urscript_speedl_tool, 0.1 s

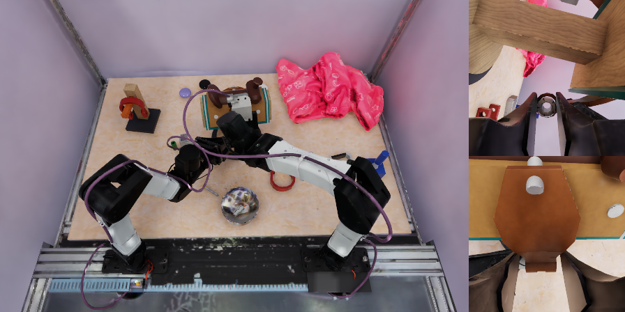R -4 778 523, -9 51 86, 99 -5 13, 50. L -41 825 521, 49 19 85, -7 -96 25, 19. Camera 951, -3 87 49, 100 3 0

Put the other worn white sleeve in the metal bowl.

speedl(in_tool([0.002, 0.014, 0.002, -0.09, 0.04, 0.04]), a=5) # right
rq_move(144) # right
speedl(in_tool([0.036, 0.001, 0.006, 0.00, 0.00, 0.00]), a=5) # left
rq_move(233) # left
